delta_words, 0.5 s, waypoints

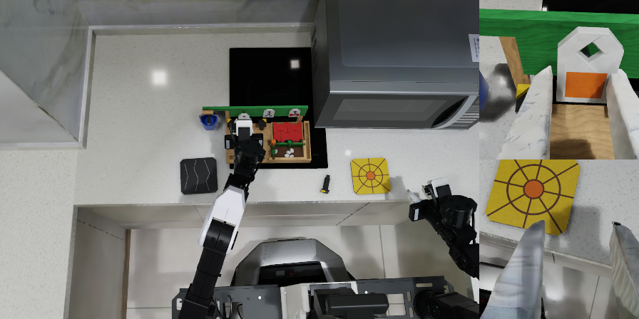R 478 1170 257, -18 63 76, 97 0 23, 40. L 11 1212 471, 0 34 94, 100 -1 0, 31. Camera 1336, 0 96 28, 100 0 0

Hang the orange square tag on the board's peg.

R right 0 tipaway 0 open 1 L away 4 close 31
